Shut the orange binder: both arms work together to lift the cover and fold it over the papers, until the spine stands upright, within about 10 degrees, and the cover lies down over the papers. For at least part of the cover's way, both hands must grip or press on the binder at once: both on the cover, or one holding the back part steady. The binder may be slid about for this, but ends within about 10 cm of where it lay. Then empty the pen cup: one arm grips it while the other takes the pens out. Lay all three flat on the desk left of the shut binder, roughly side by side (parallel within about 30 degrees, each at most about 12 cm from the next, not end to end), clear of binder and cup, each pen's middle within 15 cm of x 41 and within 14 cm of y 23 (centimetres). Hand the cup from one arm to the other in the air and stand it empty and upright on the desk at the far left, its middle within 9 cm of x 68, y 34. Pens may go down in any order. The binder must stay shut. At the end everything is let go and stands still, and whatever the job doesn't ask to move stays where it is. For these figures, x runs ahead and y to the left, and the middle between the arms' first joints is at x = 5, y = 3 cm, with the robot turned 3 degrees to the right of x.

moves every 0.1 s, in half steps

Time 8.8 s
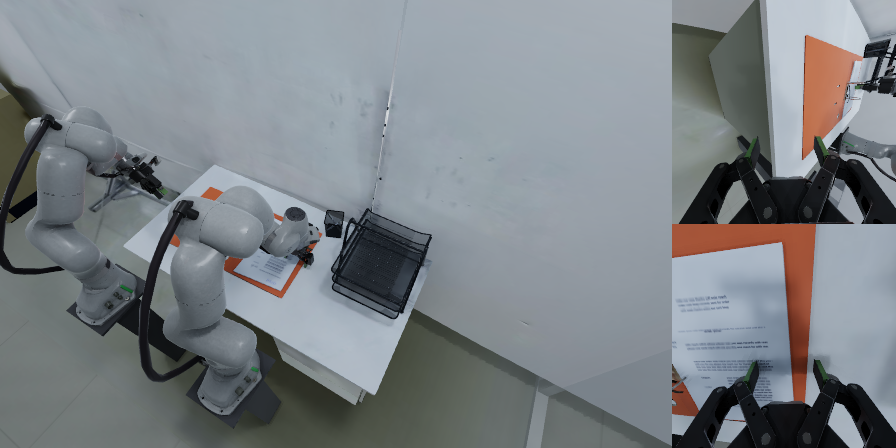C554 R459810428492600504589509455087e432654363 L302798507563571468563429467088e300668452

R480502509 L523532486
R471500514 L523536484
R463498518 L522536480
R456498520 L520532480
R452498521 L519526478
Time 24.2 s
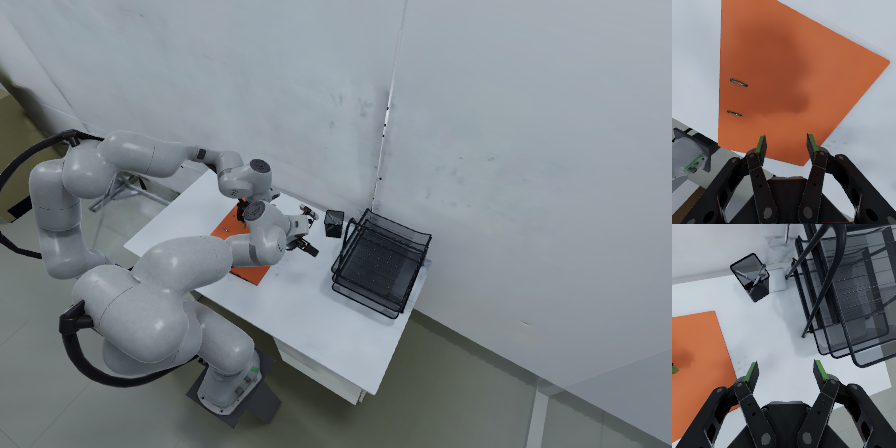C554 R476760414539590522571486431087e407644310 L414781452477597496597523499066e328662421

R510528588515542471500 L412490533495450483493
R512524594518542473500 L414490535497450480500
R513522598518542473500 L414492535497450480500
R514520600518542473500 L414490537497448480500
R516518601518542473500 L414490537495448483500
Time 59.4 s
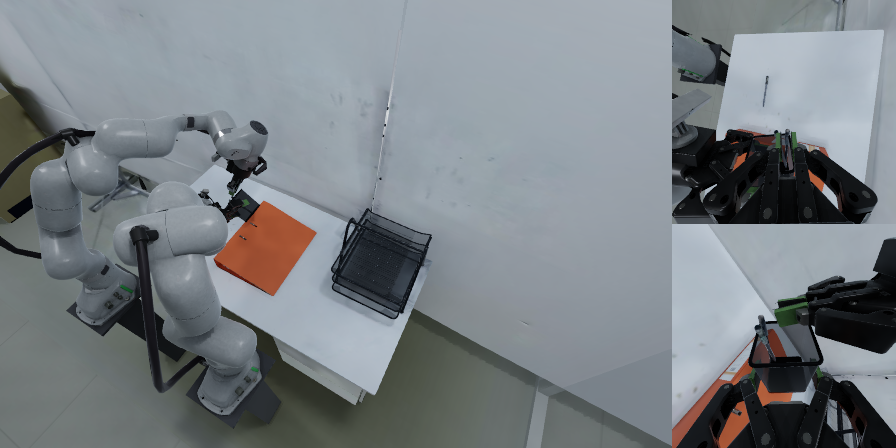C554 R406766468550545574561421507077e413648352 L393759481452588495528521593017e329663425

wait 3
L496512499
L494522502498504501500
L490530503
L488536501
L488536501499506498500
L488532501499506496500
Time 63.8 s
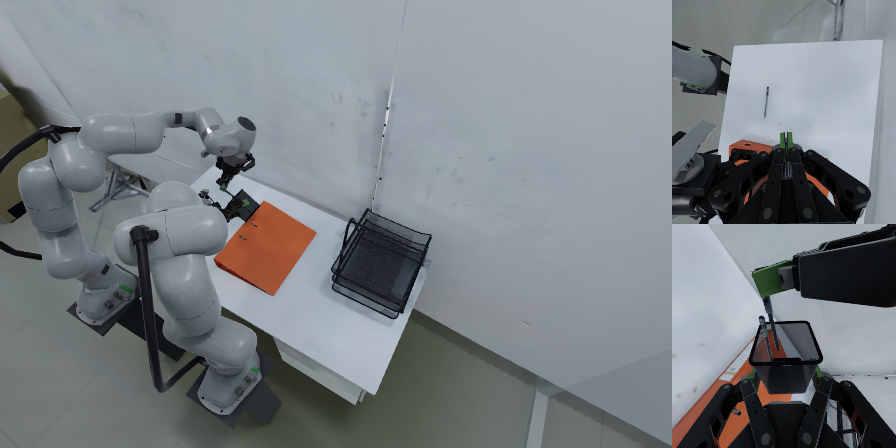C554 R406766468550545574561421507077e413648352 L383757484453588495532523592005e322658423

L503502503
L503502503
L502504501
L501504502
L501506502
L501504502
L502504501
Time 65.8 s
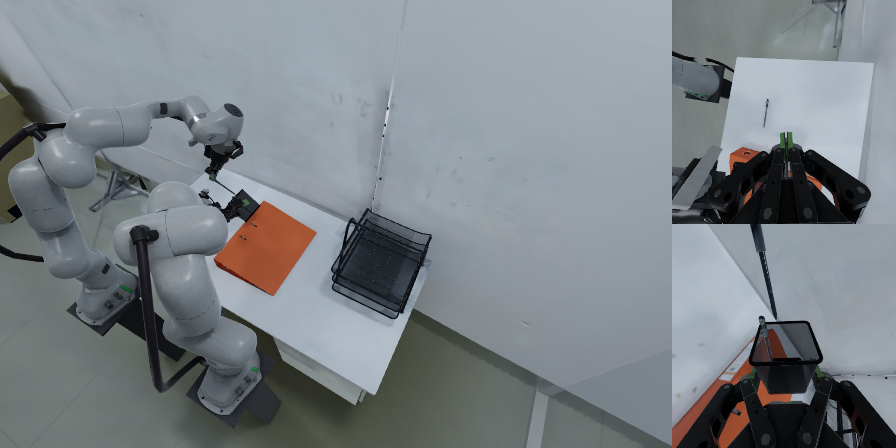C554 R407766468550545573561421507077e413648352 L371751492454589495529521593005e315654422

L429546481497508466495
L425560468496508462495
L429566458495506456495
L439562456494506454495
L437566454494506452495
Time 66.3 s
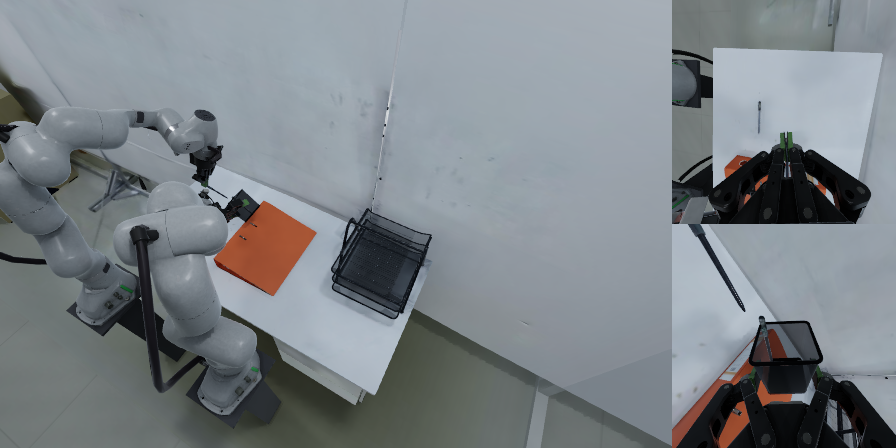C554 R406766468550546574561421507077e413648352 L360762493472596496536514592005e303648417

L435566455493506450495
L441558457494504454495
L439560458496504452495
L442562459497504449495
L454548465499502455495
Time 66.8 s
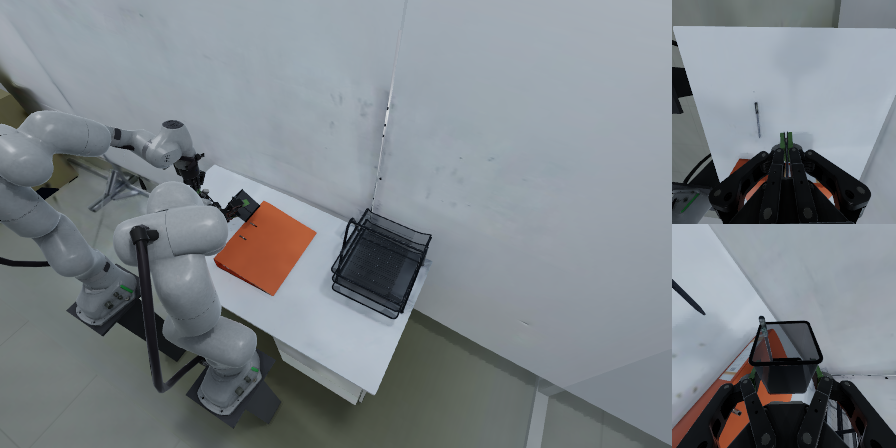C554 R406766468550546574561421507077e413648352 L350775489496600493542508590005e294645413

L451554463501502463495
L451556463502500467495
L463546468503500472495
L462556466503498481495
L464564466503498487495
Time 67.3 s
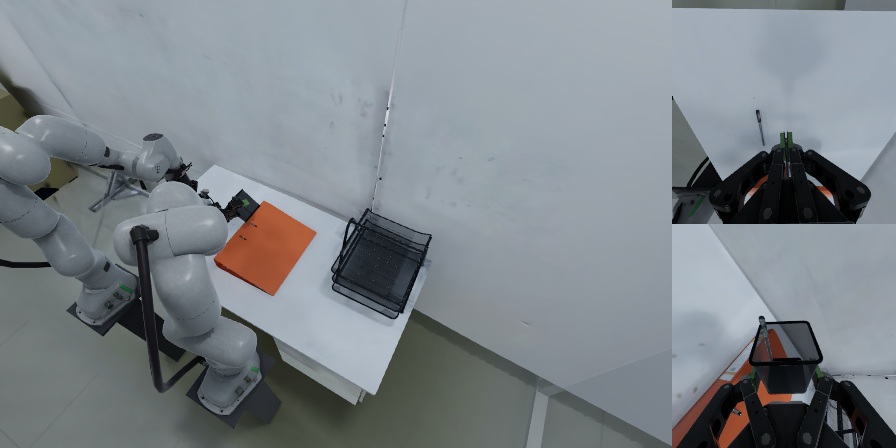C554 R406766468550546574561421507077e413648352 L344785485510599492544503590005e292645413

L466578465504498491495
L473564474502498493495
L475572475
L479574476
L485574481505498497495
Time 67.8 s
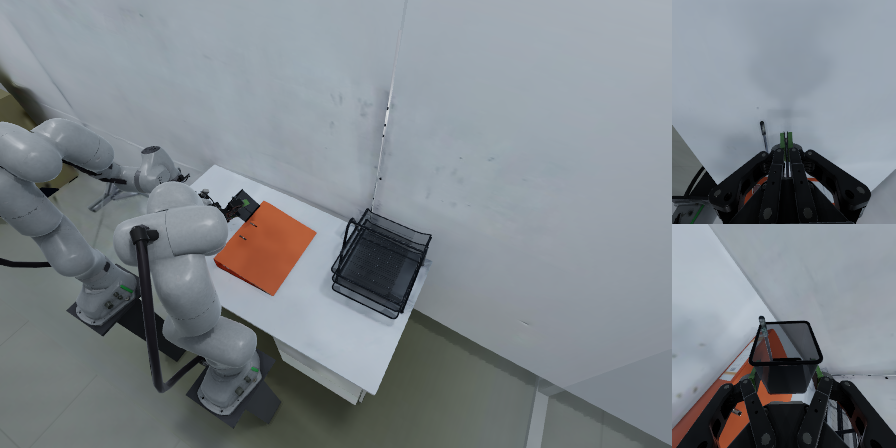C554 R406766468550546574561421507077e413648352 L340797481512599491544502590005e297647417

L485574483
L487556489
L486538495
L487522499505498497495
L489512505505496497495
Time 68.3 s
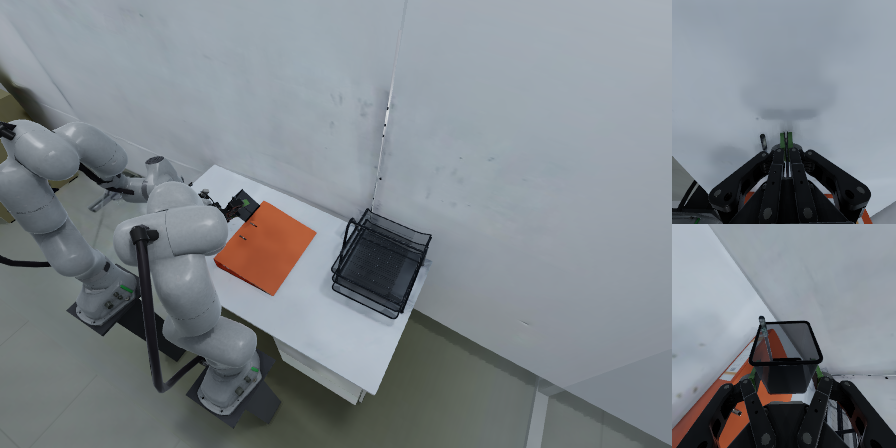C554 R406766468550546574561421507077e413648352 L340806478512599491545503589005e303650422

L491504506505496497518
L489502507505496497518
L489500507505496497518
L489500505505496497509
L489474505505496497500
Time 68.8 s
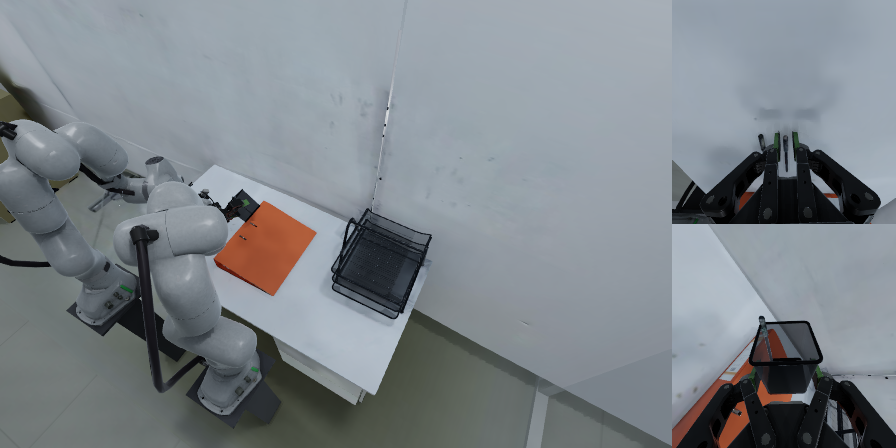C554 R406766468550546574561421507077e413648352 L340806479512599492544502590023e303650422

L488446501
L504416501502498506500
L518388499502496514500
L549374498501494527500
L570372500503492534500
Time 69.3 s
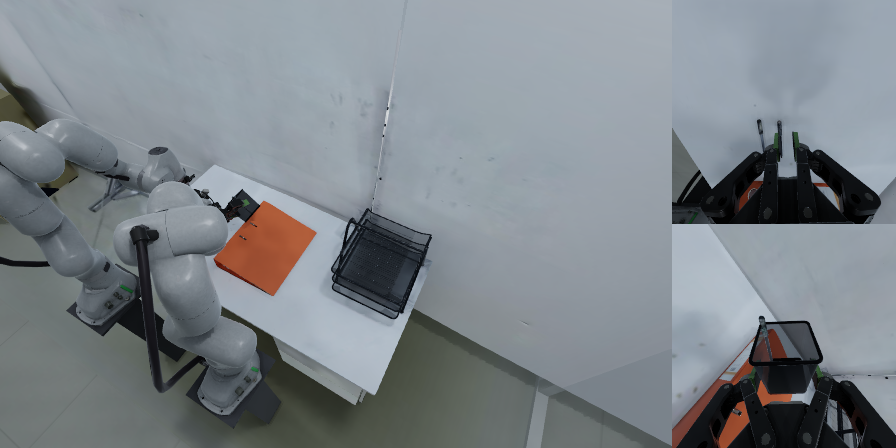C554 R406766468550546574561421507077e413648352 L344794481504600493544504590023e298647417

L584378505503490543500
L588388512504490548500
L588396521503490553500
L588402529506492554500
L588414535506492556500
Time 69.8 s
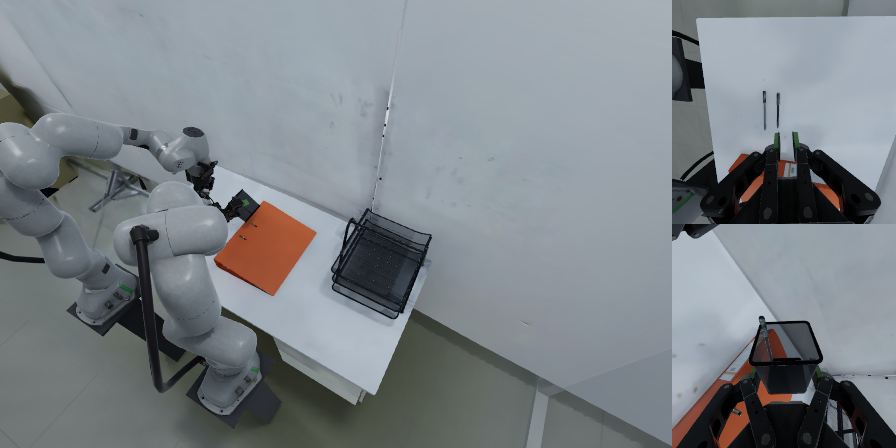C554 R406766468550546574561421507077e413648352 L362771481478597493538515591023e302647414

L588424537507490558500
L587442533507492550500
L589454531507492542500
L567470528508494529500
L559478520507494521500
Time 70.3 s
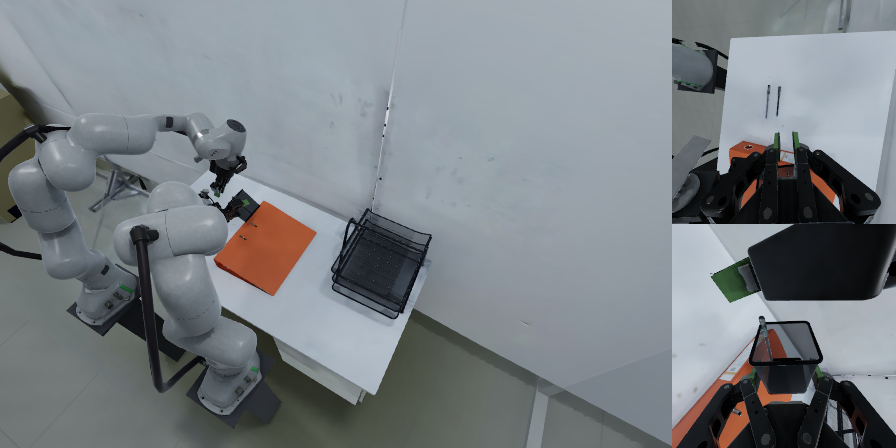C554 R406766468550546574561421507077e413648352 L379762482457590492531523592023e318655421

L549482514508496514500
L543480507509496512500
L540480504509496510500
L526482504508496508500
L520486505508496508500
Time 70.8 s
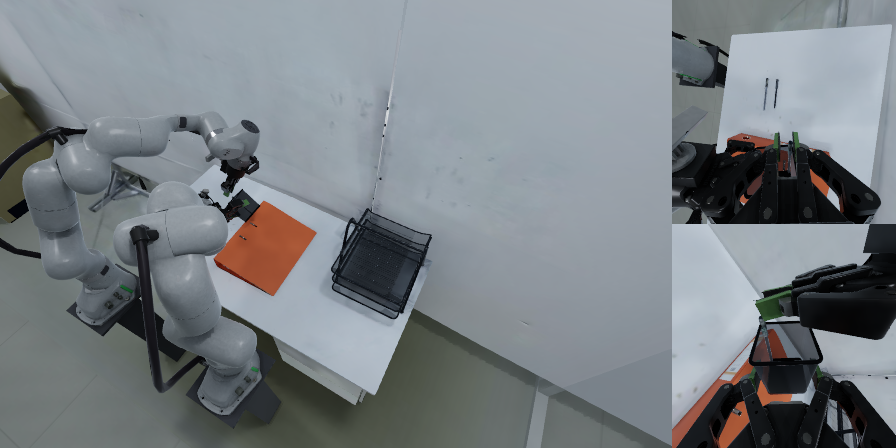C554 R406766468550546574561421507077e413648352 L388761482455589493531523592023e325660423

L516488504508496508500
L513490503506496507500
L513490503506496507500
L513490503506496507500
L513490501506494507500
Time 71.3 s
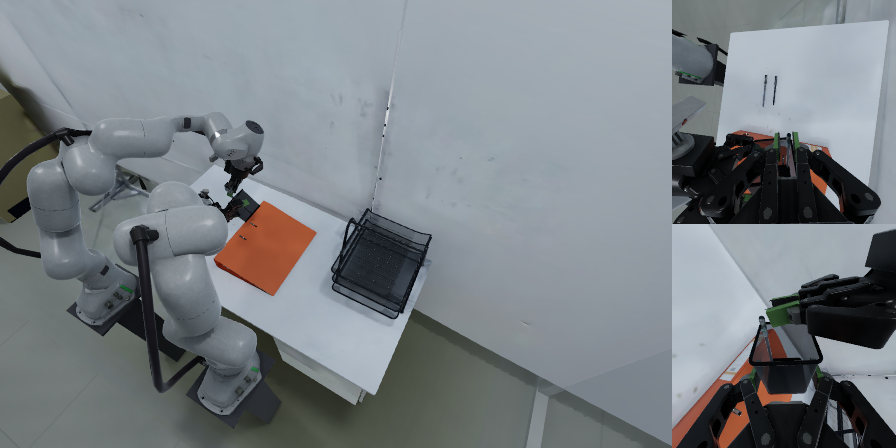C554 R406766468550546574561421507077e413648352 L391761481455589493532523592023e327662423

L515490500506494507500
L509490502506494507500
L504490501506494507500
L499490502506494507500
L497488503506494507500
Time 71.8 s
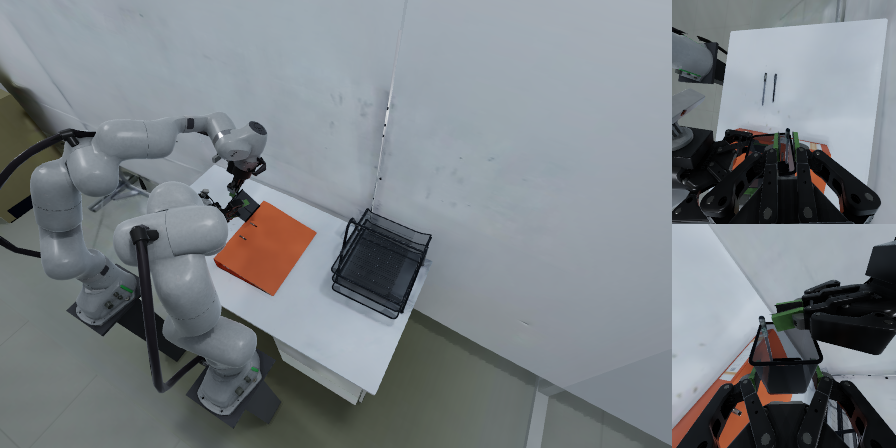C554 R406766468550546574561421507077e413648352 L394761481454589493531523592023e329663424

L495488503506494507500
L495488503505494505500
L495490505505496505500
L495494505505498503500
L496498507
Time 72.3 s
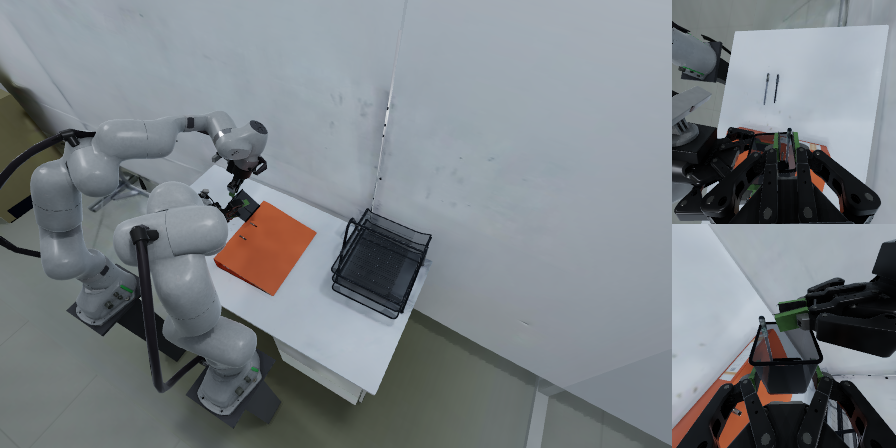C554 R406766468550546574561421507077e413648352 L394760480453588493528522593023e329663424

L496500507
L496500507
L497500505
hold
hold
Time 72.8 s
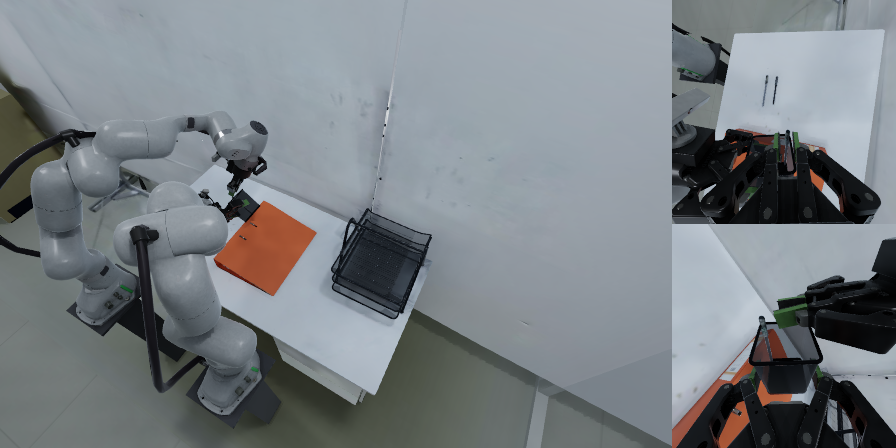C554 R406766468550546574561421507077e413648352 L393760481452588494528521594023e329663424

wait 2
L498512501498504499500
L494522500495508497500
L492530500493510498500
L490536501493512496500
L488536501495510495500
L486534502495508495500
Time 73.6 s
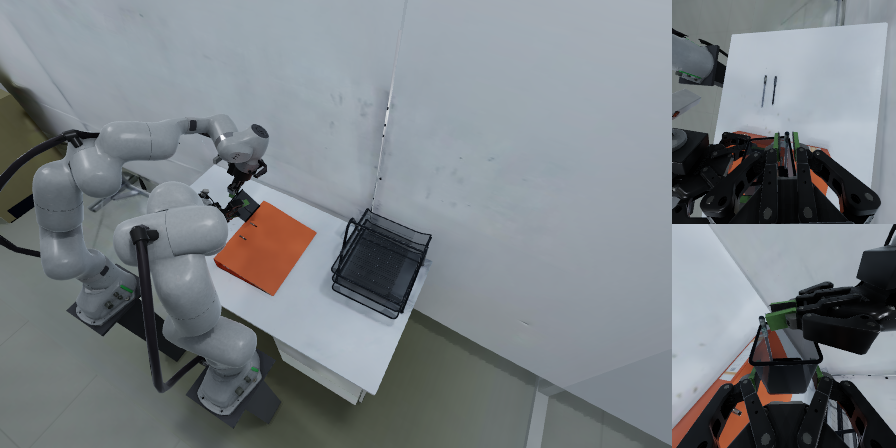C554 R406766468550546574561421507077e413648352 L392763481452587494531523592023e330664424

L484530500497506495500
L484526500497506495500
L485520500497506495500
L487514499497506495500
L490508501497506495500
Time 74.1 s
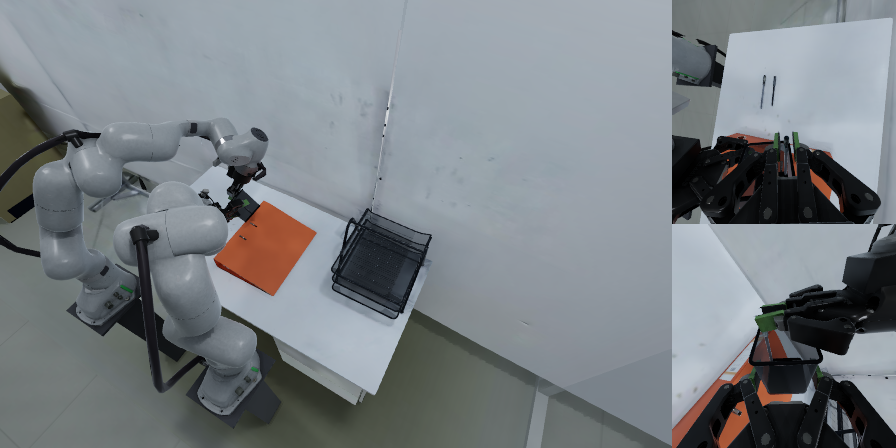C554 R406766468550546574561421507077e413648352 L391767481451587494531524592023e330664424

L492506500498504494500
L492506502498504494477
L492506500498504494477
L489504499497504497477
L491498498497502497491
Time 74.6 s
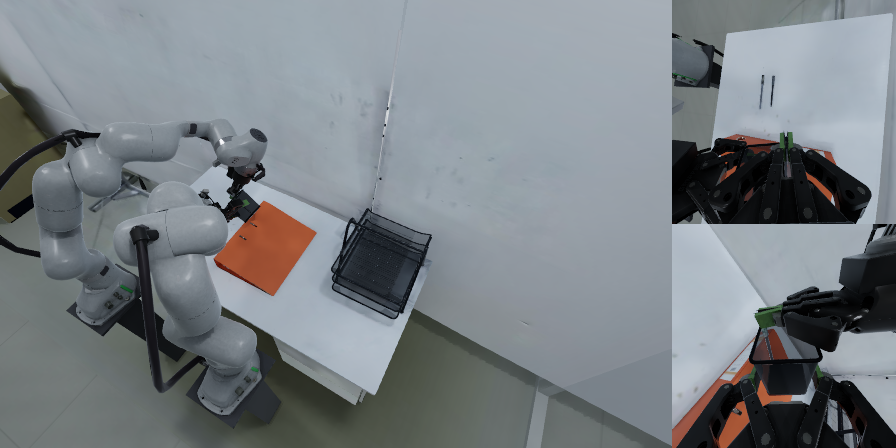C554 R406766468550546574561421507077e413648352 L391768481452588494533524591006e330664424

L494496500499500496494
L496498499499500498494
L499500498499500498494
hold
hold
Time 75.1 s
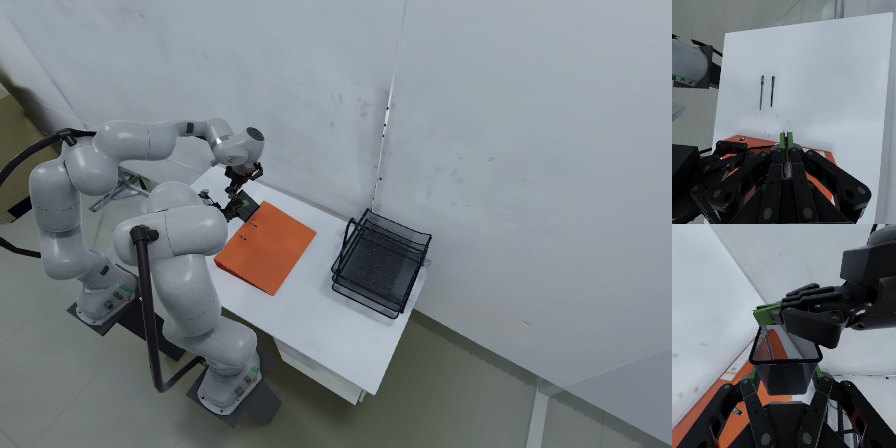C554 R406766467550546573561421507077e413648352 L390767481454589494534524591006e328662424

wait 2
L505488497
L507474494
L490462503
L474450513
L459446519
L448446524
L456460515
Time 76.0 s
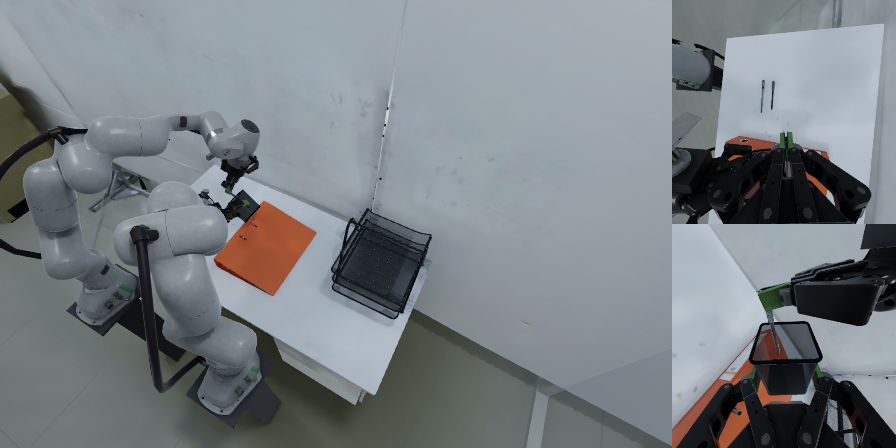C554 R406766467550546573561421507077e413648352 L387761484455589494534523591006e325660423

L469474506
L481486497
L488492493
L493494496
L497494497
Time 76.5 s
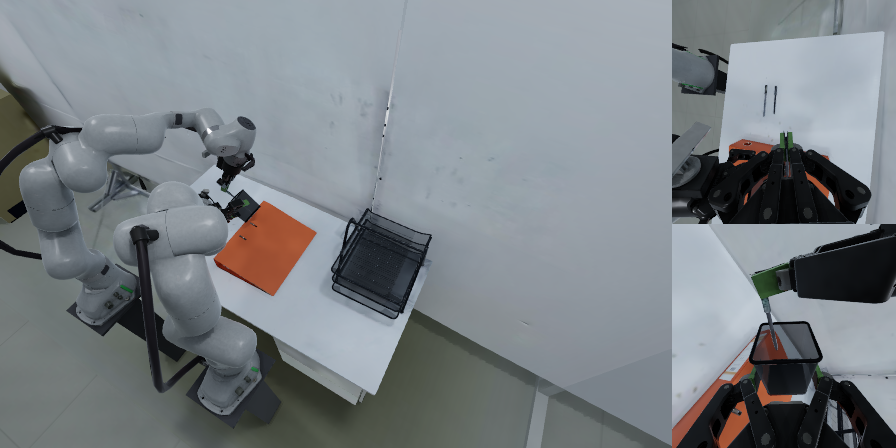C554 R407766468550546573561421507077e413648352 L384759485454589494534524591005e323659423

L500494500
L501496502
L501496502
hold
hold
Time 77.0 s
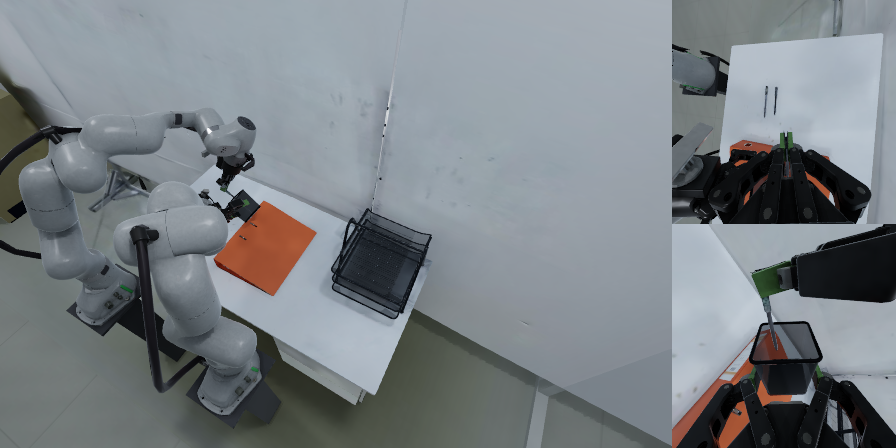C554 R406766468550546573561421507077e413648352 L383758484454588494534524591005e323658423

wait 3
L480484511
L456466522
L434456532
L418452534
L424464526499498496495
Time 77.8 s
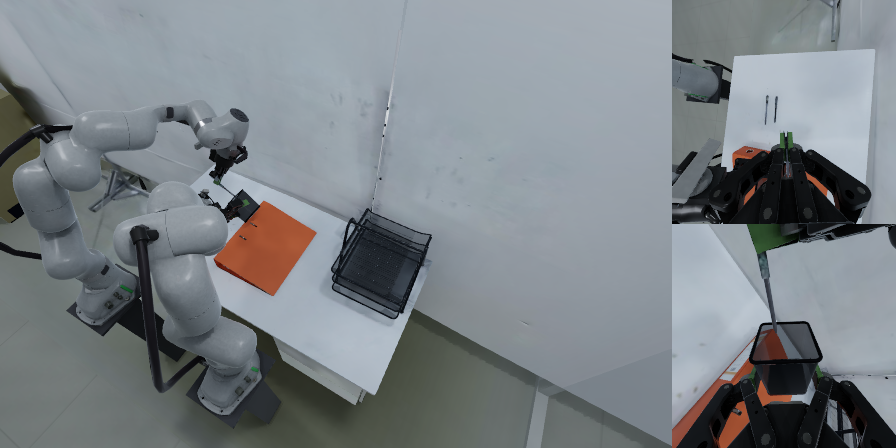C554 R406766468550546574561421507077e413648352 L375752490453588494534524591005e318656422

L427502515499500482495
L429538506500500467495
L446550500500500467495
L443564488499500463495
L449570480495498458495
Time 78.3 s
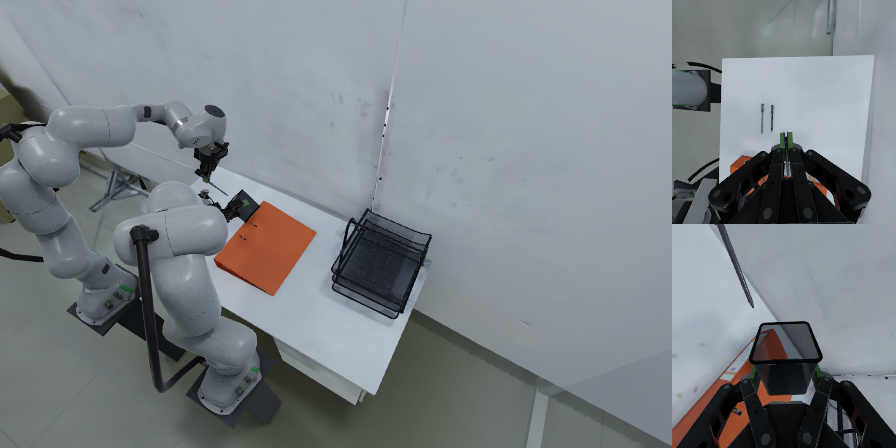C554 R406766468550546574561421507077e413648352 L363756494464593496539518590005e307650418

L461566479495498458495
L458568482494496454495
L455570485496496452495
L463560487497496457495
L459562486498494453495
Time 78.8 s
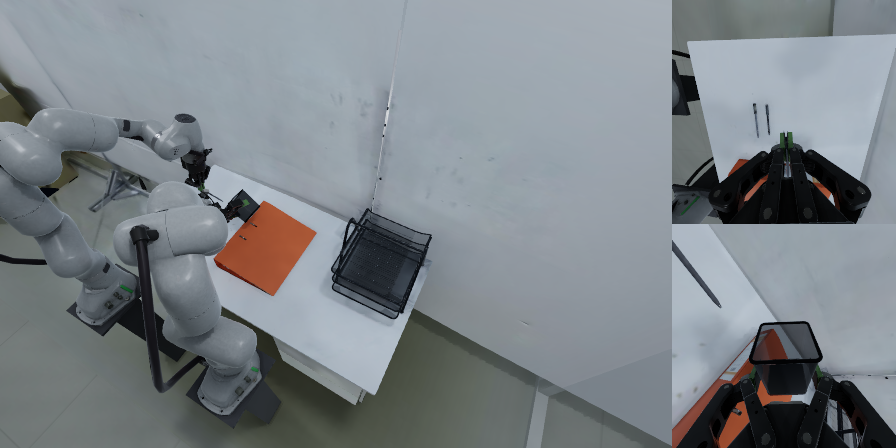C554 R406766468550546574561421507077e413648352 L354770493487599494544511589005e298646415

L462564487499494449495
L472548489500494459495
L465554491500494467495
L467558492501492471495
L481546497502492477495
